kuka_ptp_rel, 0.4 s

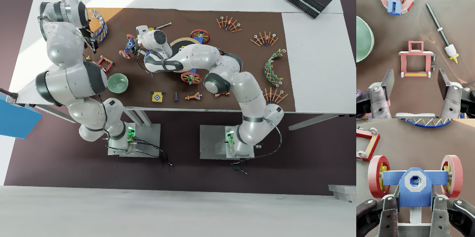R joints 43 50 13 -74 -7 168 -17, 531 334 101, 33 63 -71, 93 -36 12, 41. L joints 48 -10 -37 -122 4 103 -136, 433 553 196, -23 11 -97, 49 87 -2, 66. Camera -219 11 1142, 25 1 -97, 3 -100 0

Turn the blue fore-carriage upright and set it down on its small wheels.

R: PTP_REL {A1 0.20, A2 2.72, A3 0.49, A4 3.63, A5 1.51, A6 -1.07, A7 1.78}
R: GRIP(0.3)
L: PTP_REL {A1 0.00, A2 0.00, A3 0.00, A4 0.00, A5 0.00, A6 0.00, A7 0.06}
L: GRIP(65.7)
